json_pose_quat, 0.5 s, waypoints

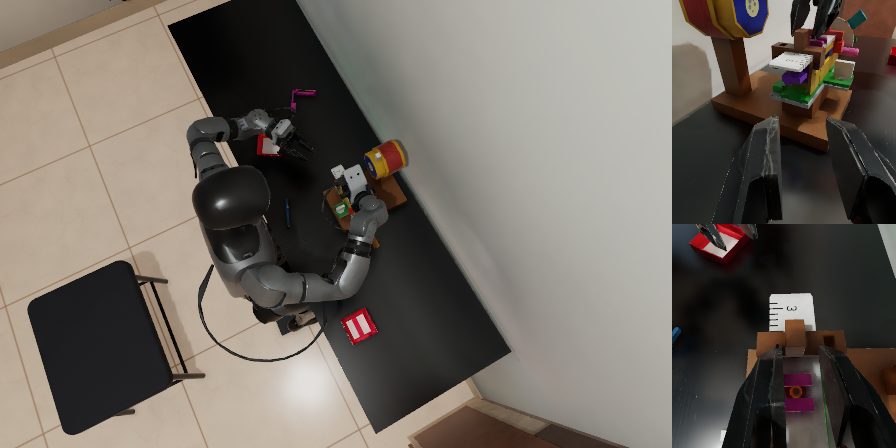R 308 63 143, -2 80 -61, 100 2 0, 21. L 248 198 119, 50 -86 -11, -86 -50 -2, 27. Camera 87 -322 1257, 12 25 -96, 90 -44 0
{"right": {"position": [0.308, 0.063, 0.143], "rotation": [0.318, -0.626, -0.641, -0.310], "gripper": 0.021}, "left": {"position": [0.248, 0.198, 0.119], "rotation": [0.325, 0.643, -0.378, 0.581], "gripper": 0.027}}

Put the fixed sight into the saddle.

{"right": {"position": [0.302, 0.046, 0.169], "rotation": [0.311, -0.593, -0.673, -0.313], "gripper": 0.022}, "left": {"position": [0.229, 0.187, 0.107], "rotation": [0.329, 0.638, -0.459, 0.524], "gripper": 0.026}}
